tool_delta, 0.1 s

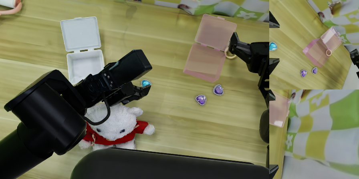R 301 769 262, -1 60 80, 100 0 1, 107. L 9 769 151, 55 77 33, 47 4 -88, 58. Camera 920, 0 99 15, 100 0 0

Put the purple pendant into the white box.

L511523525493497507500
